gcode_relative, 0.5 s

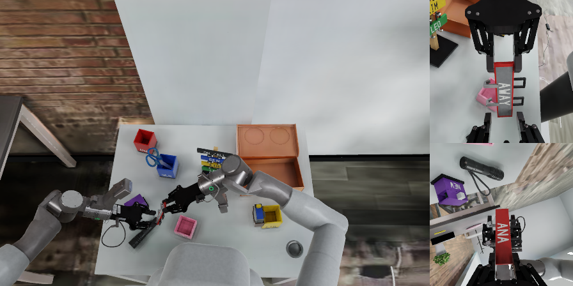R 290 136 219, -29 85 -44, -93 -14 34, 24. L 262 189 160, -2 -84 -55, -94 -18 31, 37. Camera 15 -21 1214, 45 1 -89, 2 -100 0

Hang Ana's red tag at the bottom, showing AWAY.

T1 G91 G1 X0.0 Y0.0 Z0.0 A0.0 B0.0 C0.0 S0.0
T2 G91 G1 X-0.4 Y-11.2 Z-7.5 A-0.1 B-0.3 C0.3 S38.2
